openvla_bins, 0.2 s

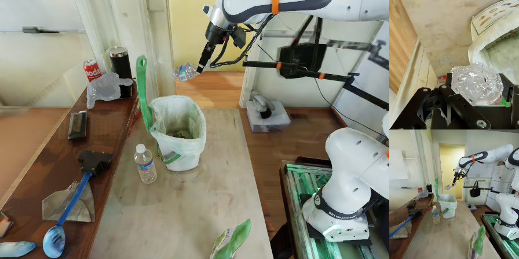R 26 -245 810, -36 66 66, -23 62 -75, 67. Camera 726, 0 -72 -69

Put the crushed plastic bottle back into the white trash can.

123 134 107 127 134 118 76
